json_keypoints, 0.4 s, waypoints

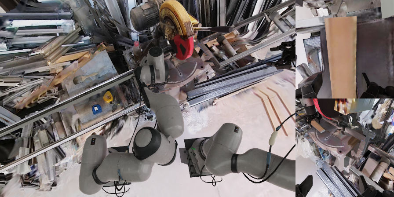R 429 -630 387, 36 61 -71, 86 -50 0, 89. L 491 -39 96, 0 1 -100, 98 20 0, 76. Camera 25 39 1195, 29 -2 -96, -11 -99 -1
{"right": {"points": [386.3, -702.9, 471.4, 382.1, -602.3, 386.4, 476.2, -656.9, 386.7]}, "left": {"points": [491.7, -40.1, 215.7, 538.3, -28.8, 95.7, 444.4, -48.4, 95.7]}}

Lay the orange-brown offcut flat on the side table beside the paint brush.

{"right": {"points": [387.2, -702.7, 471.8, 382.4, -601.9, 387.1, 476.5, -656.7, 386.6]}, "left": {"points": [490.5, -41.4, 217.4, 516.0, -34.1, 97.5, 464.5, -44.4, 97.4]}}
